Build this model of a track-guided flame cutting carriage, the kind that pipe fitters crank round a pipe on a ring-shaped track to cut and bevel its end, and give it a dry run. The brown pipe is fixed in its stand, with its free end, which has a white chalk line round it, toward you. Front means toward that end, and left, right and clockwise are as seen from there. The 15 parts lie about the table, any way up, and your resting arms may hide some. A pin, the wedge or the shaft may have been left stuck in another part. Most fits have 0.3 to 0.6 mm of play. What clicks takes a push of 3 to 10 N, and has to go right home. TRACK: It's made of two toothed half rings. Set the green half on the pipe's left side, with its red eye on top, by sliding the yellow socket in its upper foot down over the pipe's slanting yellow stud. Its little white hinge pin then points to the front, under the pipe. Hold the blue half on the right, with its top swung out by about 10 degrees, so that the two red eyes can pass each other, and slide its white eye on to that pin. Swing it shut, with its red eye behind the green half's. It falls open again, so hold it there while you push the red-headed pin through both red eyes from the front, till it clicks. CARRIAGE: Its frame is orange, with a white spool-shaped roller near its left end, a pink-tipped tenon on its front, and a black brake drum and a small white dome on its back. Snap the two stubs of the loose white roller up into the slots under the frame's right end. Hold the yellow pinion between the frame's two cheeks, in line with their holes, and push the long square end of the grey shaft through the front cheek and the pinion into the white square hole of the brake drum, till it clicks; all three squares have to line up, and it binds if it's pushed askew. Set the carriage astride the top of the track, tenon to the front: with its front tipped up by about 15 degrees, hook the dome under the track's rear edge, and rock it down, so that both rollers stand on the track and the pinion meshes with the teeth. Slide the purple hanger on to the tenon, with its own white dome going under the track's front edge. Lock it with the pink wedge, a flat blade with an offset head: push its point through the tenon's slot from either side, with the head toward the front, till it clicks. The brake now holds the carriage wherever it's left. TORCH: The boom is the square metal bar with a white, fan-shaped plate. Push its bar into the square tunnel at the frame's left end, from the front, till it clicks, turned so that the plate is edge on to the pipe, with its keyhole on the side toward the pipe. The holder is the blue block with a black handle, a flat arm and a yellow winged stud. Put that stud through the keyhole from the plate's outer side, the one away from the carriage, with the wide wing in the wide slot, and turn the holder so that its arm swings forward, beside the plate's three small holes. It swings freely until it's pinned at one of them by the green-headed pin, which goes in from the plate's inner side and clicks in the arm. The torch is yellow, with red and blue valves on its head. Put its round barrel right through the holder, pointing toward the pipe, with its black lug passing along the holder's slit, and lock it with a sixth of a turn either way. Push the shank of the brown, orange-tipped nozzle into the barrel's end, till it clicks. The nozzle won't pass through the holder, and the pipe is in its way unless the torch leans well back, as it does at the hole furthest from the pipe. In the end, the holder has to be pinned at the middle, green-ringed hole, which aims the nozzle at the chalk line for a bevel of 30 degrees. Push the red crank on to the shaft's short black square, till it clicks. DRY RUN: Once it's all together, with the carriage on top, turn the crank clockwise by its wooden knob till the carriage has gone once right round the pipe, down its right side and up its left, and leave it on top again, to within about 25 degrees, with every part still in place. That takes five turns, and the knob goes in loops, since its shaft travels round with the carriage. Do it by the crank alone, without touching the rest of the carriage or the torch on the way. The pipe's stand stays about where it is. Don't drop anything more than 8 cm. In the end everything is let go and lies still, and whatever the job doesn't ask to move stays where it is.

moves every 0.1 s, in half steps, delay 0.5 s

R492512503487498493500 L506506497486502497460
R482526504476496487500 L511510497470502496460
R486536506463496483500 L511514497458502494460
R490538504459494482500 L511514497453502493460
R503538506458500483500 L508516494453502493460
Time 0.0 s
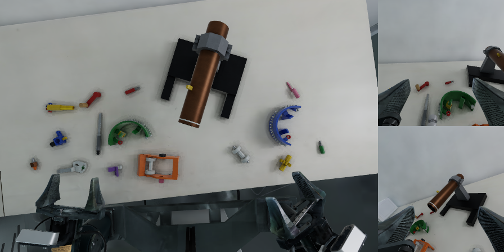C588 R551609221455505589579549537100 L428623222507508599600493494100

R516540507456506482500 L506516494453500493465
R525540509456512484500 L501516493452498494480
R533538507456514487500 L496514490452494497500
R540536506458518489500 L492512489453492499500
R544534504458522489500 L490512487452490500500
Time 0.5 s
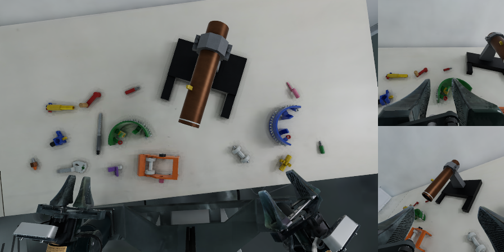C588 R550614222455526585583548529100 L429626221508531595599490495028

R548532503459526490500 L487504493455488503500
R552530501462528490500 L487496496458486503500
R558522504465530490500 L480494494459482507500
R561512504467530493500 L479496490459482507500
R558512499470530496500 L480498489459482507500
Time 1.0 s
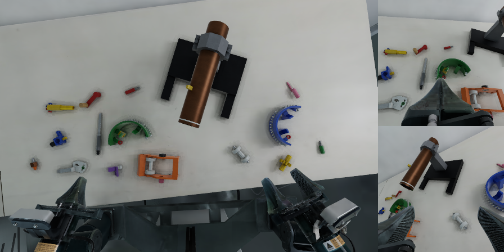C588 R556622223466554577589545507100 L429629219508560579599487500000

R551512494472526497500 L482496490463484508500
R541514493475522497500 L486496491470488507500
R527510493483514497500 L492496494482492504500
R523508494487512499500 L494498497492496503500
R523506494489512500500
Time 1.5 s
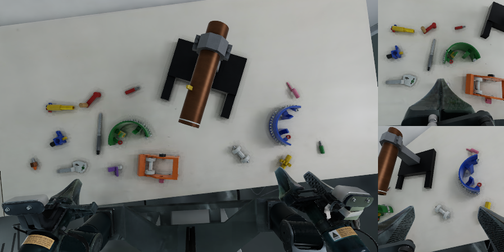C588 R566627223483573567590539481100 L426629216500580560599491512000

R523504494489512500500
R521504493487510499500 L500496503
R518504493487508499500
R520506494489510500500
R517506494489510500500
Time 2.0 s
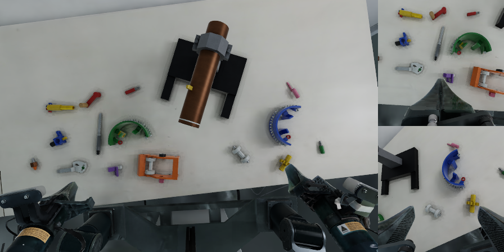C588 R574629222493582557586534462100 L423629214493590544598498520000

R513504496492506500500
R507500499494504500500
R504500499
hold
hold
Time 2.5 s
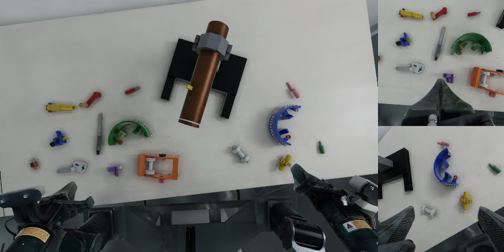C588 R577630220497585552583531454100 L423628214492590543598499520000

hold
hold
hold
hold
hold
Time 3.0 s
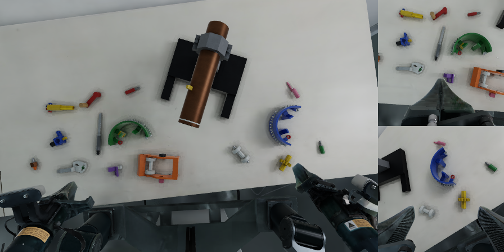C588 R578630220498586551582530452100 L423628214492590543598499520000

L510504516494488492533
L520506531489474483533
L525506540489466477523
L530506544490462473505
L531508545492460472500
L531510545492458472500
L530514547490456473500
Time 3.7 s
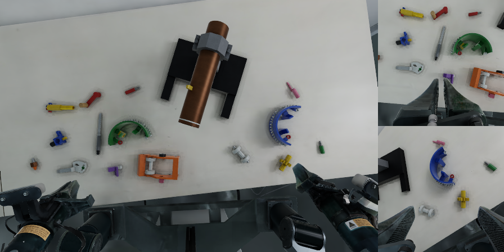C588 R578630220498587550582530451100 L424628216492591541597498524020

L528514548490456473500
L527518547490456473500
L527518547490456476500
L525520548490456476500
L524522547489456477500
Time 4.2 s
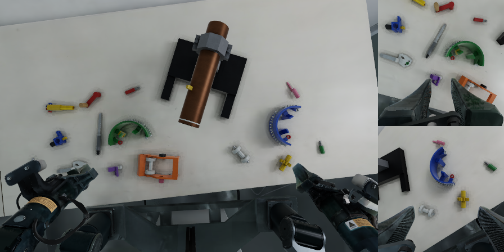C588 R578630220498587550582530451100 L429630224496595530587488549033

L524526547489456477500
L524526547487454479500
L521528547489454480500
L521530547489454480500
L520534545487454482500
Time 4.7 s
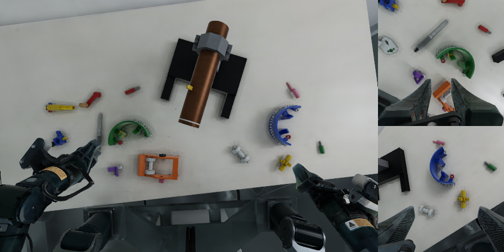C588 R578630220498587550582530451100 L434635232502598520568484571033

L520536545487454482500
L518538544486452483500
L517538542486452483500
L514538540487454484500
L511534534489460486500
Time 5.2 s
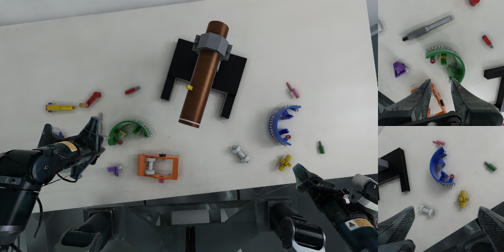C588 R578630220498587550582530451100 L439642242509599511539487591033

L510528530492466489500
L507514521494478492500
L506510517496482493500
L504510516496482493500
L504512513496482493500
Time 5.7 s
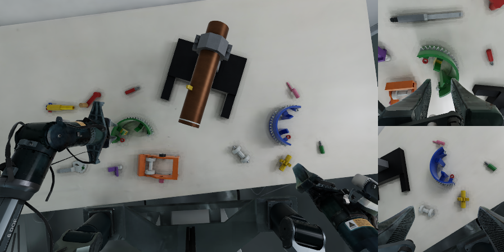C588 R578630220498587550582530451100 L443650249515599503511495599033

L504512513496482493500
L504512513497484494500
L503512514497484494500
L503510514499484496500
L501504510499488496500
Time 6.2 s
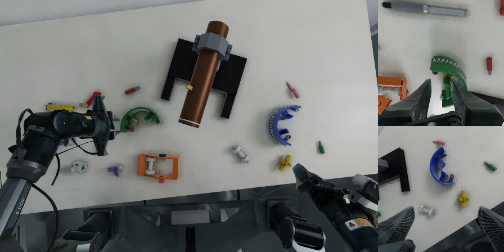C588 R578630220498587550582530451100 L444654253519598500496501600033

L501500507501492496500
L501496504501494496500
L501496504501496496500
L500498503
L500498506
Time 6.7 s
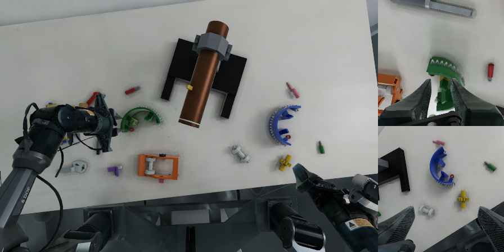C588 R578630220498587550582530451100 L445658255520598498487505599033

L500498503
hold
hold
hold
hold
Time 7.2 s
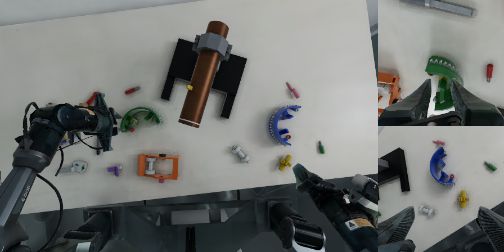C588 R578630220498587550582530451100 L445658256521598498485505599033

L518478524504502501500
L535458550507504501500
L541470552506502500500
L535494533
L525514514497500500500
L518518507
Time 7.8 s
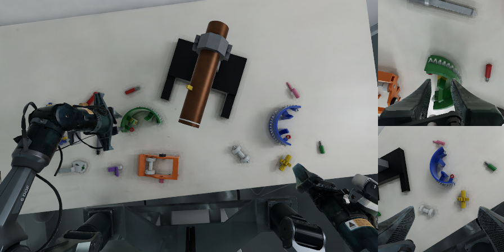C588 R578630220498587550582530451100 L445657257522597499483504599033

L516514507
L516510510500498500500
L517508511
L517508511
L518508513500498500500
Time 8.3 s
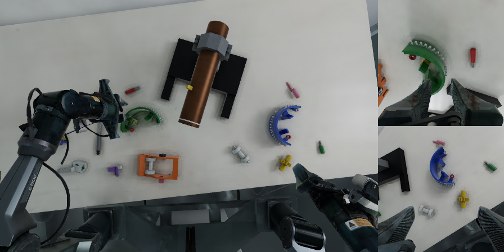C588 R578630220498587550582530451100 L451654266524597504484500599033

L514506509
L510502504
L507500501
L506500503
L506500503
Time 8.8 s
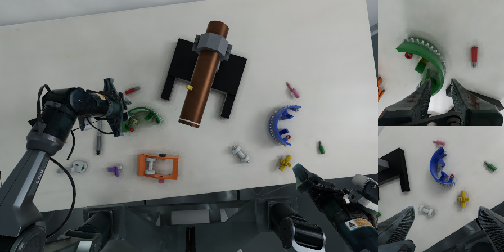C588 R578630220498587550582530451100 L453656267523597503483501599033

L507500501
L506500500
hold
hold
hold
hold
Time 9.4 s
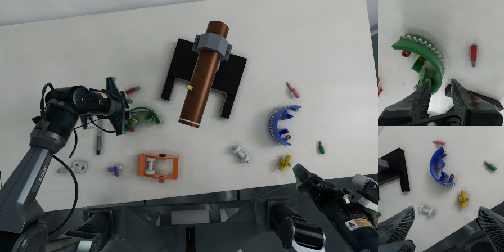C588 R578630220498587550582530451100 L454657268523597503483501599033

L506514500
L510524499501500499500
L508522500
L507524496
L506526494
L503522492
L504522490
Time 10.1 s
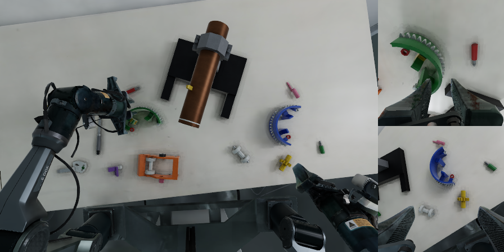C588 R578630220498587550582530451100 L456657268523597504483500598033

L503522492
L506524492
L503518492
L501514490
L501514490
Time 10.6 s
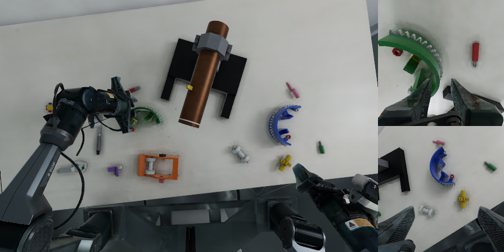C588 R578630220498587550582530451100 L457661269524597505481499598033

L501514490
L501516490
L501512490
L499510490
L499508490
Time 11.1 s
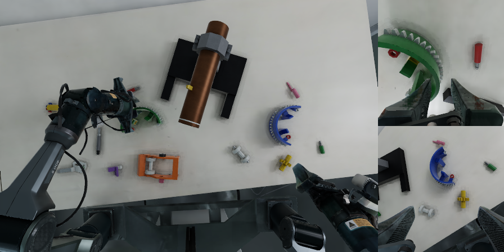C588 R578630220498587550582530451100 L458663270524597505481499598033

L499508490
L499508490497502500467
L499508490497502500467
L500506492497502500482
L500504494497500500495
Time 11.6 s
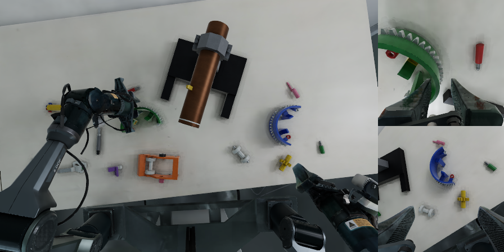C588 R578630220498587550582530451100 L458664270524597505481499598033

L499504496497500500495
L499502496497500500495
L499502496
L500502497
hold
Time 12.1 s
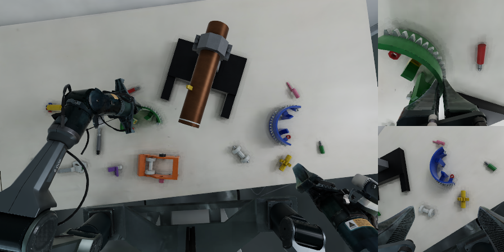C588 R578630220498587550582530451100 L458665269524597505482500598006

hold
L499486499
L499470499
L499456496500502500494
L499444496501504501495
L497438494510518507494
L496440493517532514494
L496446487518542518494
L494454480518548521495
L493460476516548521494
L492464475516548521494
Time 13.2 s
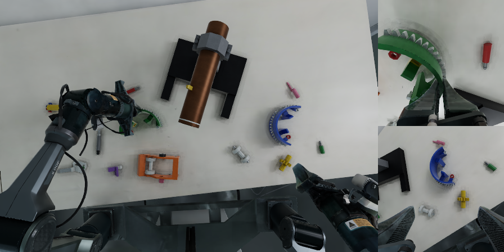C588 R578630220498587550582530451100 L458663266525597501483504599007

L492464477516548521494
L492466480518548521494
L492466483518548521494
L490468484518548521494
L492468489518548521494
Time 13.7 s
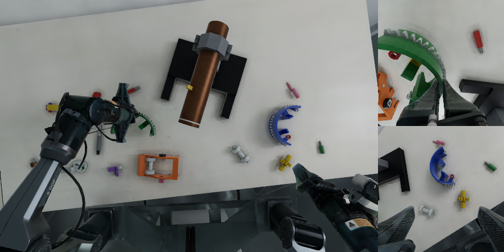C588 R578630220498587550582530451100 L458656263515599504509495599007

L492468489516550521494
L494470492517550520494
L494470492518550521495
L494472494518548521494
L497472497518548521494
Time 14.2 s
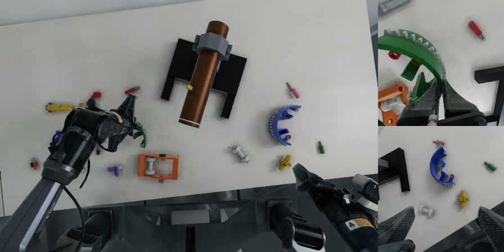C588 R578630220498587550582530451100 L456653255503600508544492589007

L497470500518548518494
L497470500518550518494
L500472500518550518494
L501472501517550520494
L501472501517550520494
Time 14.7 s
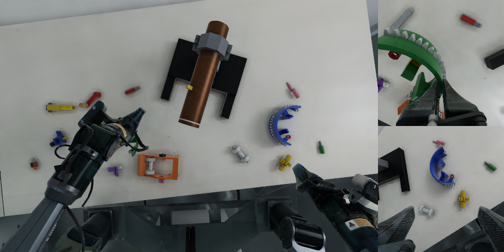C588 R578630220498587550582530451100 L454651250493599514572495569007

L503472503517550520494
L504474501518550518494
L506474503518550518494
L507474504518550518494
L510472504517550520494
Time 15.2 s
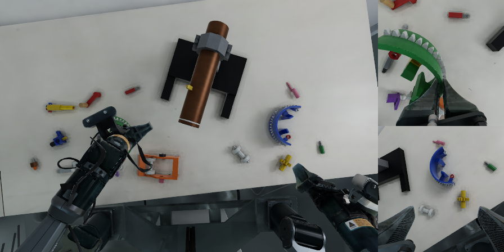C588 R578630220498587550582530451100 L453649247487597522591503542007

L510472504517550520494
L511474503517550520494
L510476507514534511494
L508476511513518504494
L507476516510508499494
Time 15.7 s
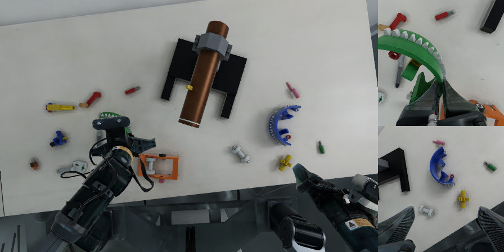C588 R578630220498587550582530451100 L453648244483593532598515510007

L507478516510506499494
L507478516510506499494
L507478516510504496494
L507482513508504497494
L506486508506502497494
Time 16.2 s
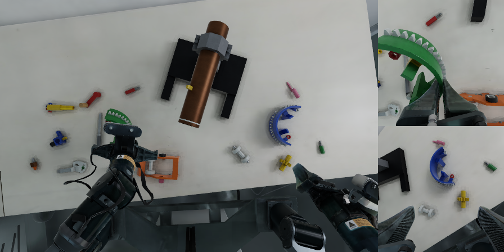C588 R578630220498587550582530451100 L453648243482590539596524487007

L503492506
L501494504
L503496503
L503496503
hold
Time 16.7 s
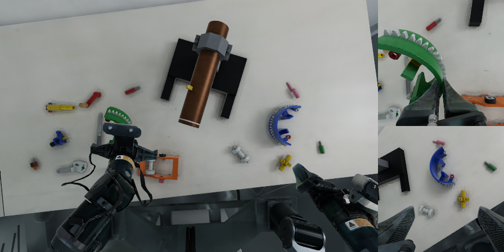C588 R578630220498587550582530451100 L454646244484589542596524486007

hold
hold
hold
L501500496501514507494
L506500492504530516494
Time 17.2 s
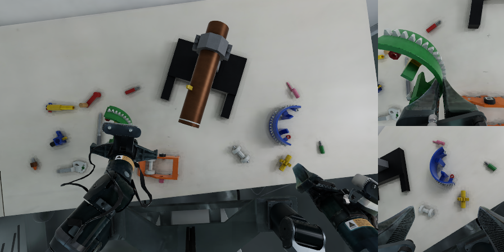C588 R578630220498587550582530451100 L454645245484589543596524486007

L509500486506542520494
L507504482506546523494
L506506480506546525494
L507508482506544525494
L507508482506544525494
L507508482506546525494
L509508480506546525494
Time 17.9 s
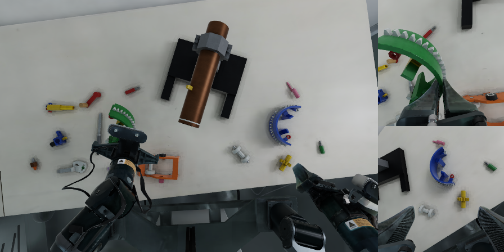C588 R578630220498587550582530451100 L455644245486587548592529475007

L510508479506546525494
L510508479506544525494
L510510479507544524494
R470502510497496514500 L510510479507544524494
R441502520493492527500 L510510479507544524494
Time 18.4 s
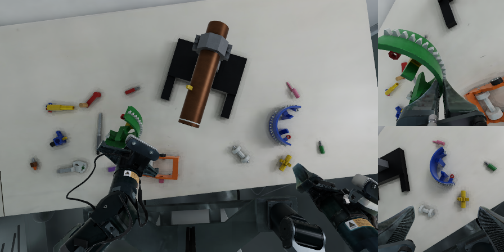C588 R578630220498587550582530451100 L458643242490582557572546448007

R445500518494494525500 L506508483504530518494
R435500517491494528460 L506510483504530518494
R425500518490494533460 L506510480506532520494
R438498514491496525460 L503512483503526517494
R432496514490496527468 L504512482504528518494
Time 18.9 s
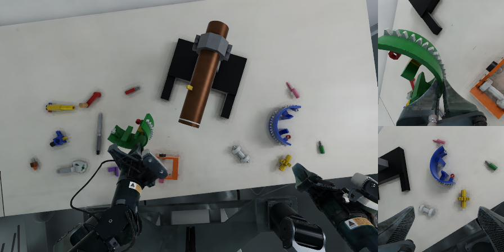C588 R577630220495587548582531452100 L461643239497577564544558432007

R424496514486496531481 L507512479506532520494
R436498513490498527493 L504510482506526517494
R429496508487498527500 L504510482506528517494
R421496506483498528500 L506512480506532520494
R436496504486500525500 L503512483506528517494
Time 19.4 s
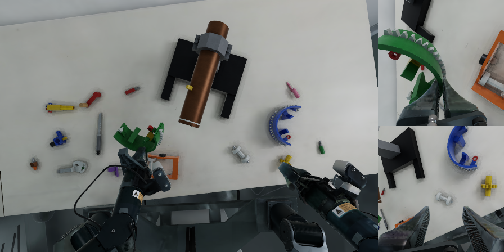C588 R565631223478588541577542452053 L464643237503574567523564427007

R431496501483500525500 L506512480507530518494
R421496497479500527500 L506512477508532520494
R434496499483500523500 L503512480506526517494
R431496496480502523500 L504512479507528518494
R424498491475500523500 L506512477508532520494
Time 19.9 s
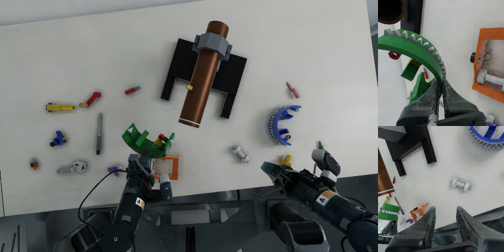C588 R550632224459587529570550449033 L468644234511572569498569428007

R436496493479500518500 L503512480507526516494
R432498489476502518500 L504512479508528517494
R424498483472504520500 L504512476510530518494
R436498484477504517500 L503512480508524517494
R434500482475504517500 L503512480508528517494
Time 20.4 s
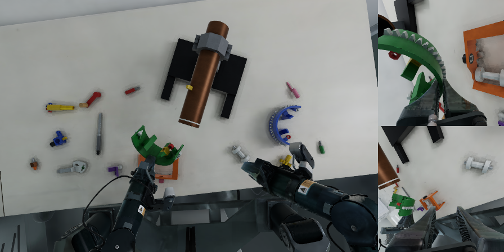C588 R536632223446583515562551441033 L471644230519570569476572435007

R425500479470504516500 L504512476510532518494
R439500482476504513500 L501512479508526517494
R441500480475504511500 L501512479510524516494
R443502477475504508500 L500512480510524516494
R443502477475504508500 L499512482510522516494
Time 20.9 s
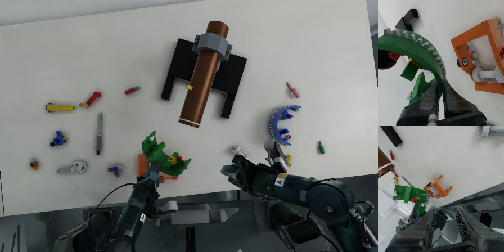C588 R524633220438578502557547432033 L474645227526567569458572445007

R459500484482504507500 L496510487507516513494
R466500486483504506500 L493508493504508507494
R469500486484504504500 L490508499503502506494
R470500484486504503500 L489508500
R475500486489504503500 L489508500
